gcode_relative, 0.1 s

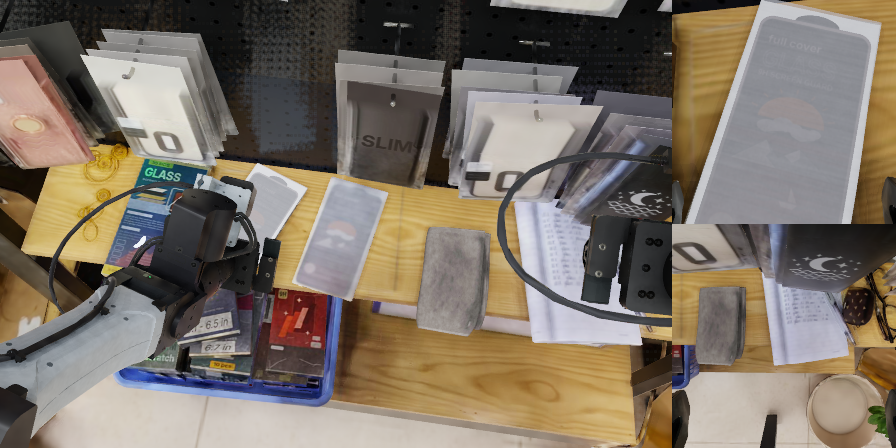R 274 -281 302, 47 -2 -88, -2 -100 1, 98. L 361 131 33, 63 -9 -77, -15 -99 -1, 98. Camera 60 -34 802, 40 4 -91, 10 -99 0

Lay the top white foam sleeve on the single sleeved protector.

T2 G91 G1 X0.6 Y-0.5 Z-2.1
